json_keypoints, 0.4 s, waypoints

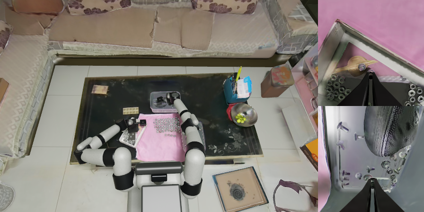R 613 -128 49, 13 0 -99, 98 13 13, 4. L 398 137 34, 1 -34 -94, -100 -6 1, 4. Camera -140 14 1345, 49 -3 -87, -5 -100 1
{"right": {"points": [597.4, -128.2, 168.2, 600.9, -129.7, 47.6, 624.6, -126.6, 50.7]}, "left": {"points": [396.6, 178.7, 146.6, 386.2, 136.7, 34.0, 410.5, 138.2, 33.8]}}

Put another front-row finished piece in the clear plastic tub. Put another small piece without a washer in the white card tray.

{"right": {"points": [596.8, -126.4, 156.9, 603.3, -127.5, 36.7, 623.0, -125.5, 39.4]}, "left": {"points": [397.7, 179.7, 140.9, 391.2, 138.3, 28.0, 411.2, 139.6, 28.2]}}
